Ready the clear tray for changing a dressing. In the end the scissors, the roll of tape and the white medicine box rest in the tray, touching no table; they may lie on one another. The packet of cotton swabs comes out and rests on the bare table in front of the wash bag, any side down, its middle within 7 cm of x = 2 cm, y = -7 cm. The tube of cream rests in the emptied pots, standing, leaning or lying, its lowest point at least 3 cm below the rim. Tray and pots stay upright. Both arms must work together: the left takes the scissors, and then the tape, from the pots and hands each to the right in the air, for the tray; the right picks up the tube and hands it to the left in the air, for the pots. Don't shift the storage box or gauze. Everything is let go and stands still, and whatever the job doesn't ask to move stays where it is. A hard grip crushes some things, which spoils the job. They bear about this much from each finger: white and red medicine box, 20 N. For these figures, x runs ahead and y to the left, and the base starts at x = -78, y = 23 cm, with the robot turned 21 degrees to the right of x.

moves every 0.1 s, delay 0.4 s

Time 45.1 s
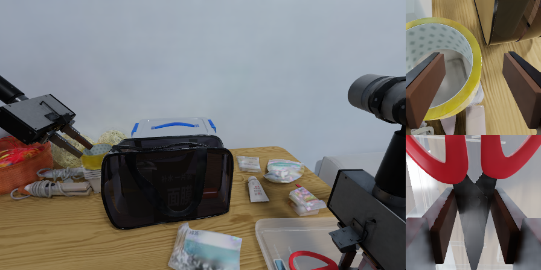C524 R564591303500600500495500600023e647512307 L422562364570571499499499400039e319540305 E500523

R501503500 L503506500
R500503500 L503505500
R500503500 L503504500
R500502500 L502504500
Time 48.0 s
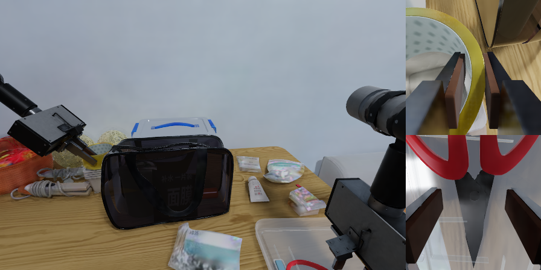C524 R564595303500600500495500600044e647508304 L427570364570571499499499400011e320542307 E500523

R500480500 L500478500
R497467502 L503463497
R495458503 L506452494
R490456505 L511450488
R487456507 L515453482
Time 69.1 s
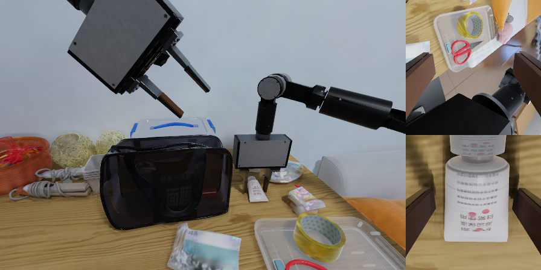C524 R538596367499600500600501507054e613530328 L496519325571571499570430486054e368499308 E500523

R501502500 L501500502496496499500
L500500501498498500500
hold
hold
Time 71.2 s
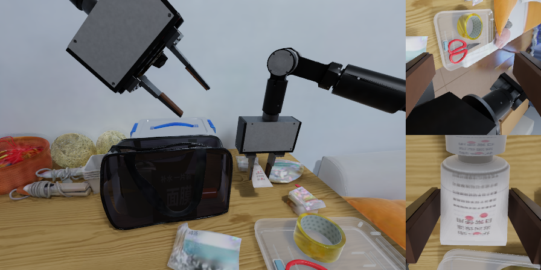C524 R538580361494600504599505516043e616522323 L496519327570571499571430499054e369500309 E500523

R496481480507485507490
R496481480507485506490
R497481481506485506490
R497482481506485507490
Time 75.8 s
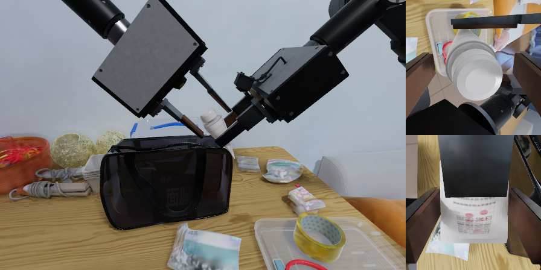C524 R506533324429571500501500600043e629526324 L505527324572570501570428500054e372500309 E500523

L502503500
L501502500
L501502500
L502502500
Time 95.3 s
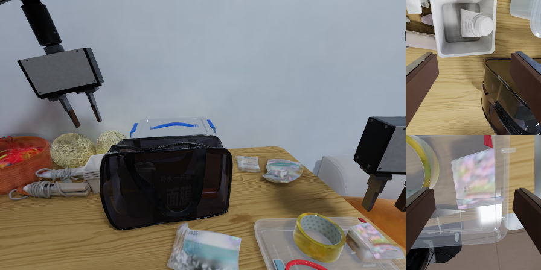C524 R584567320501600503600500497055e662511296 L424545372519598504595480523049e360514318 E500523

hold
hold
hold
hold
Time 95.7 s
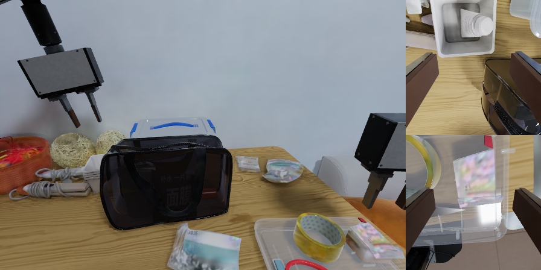C524 R584566320500600503600500497055e662510296 L424545372519598504595480523049e360514318 E500523

hold
hold
hold
hold
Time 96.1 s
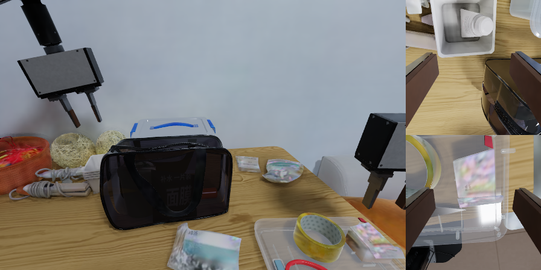C524 R584566320500600503600500497055e662510296 L424545372519598504595480523049e360514318 E500523

hold
hold
hold
hold
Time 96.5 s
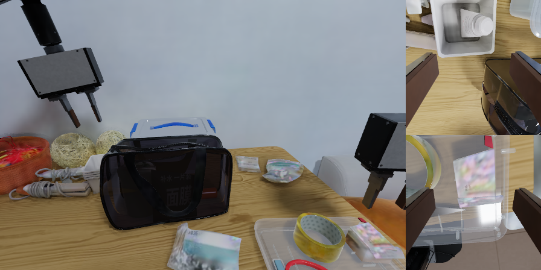C524 R584566320500600503600500497055e662510296 L424545372519598504595480523049e360514318 E500523

done
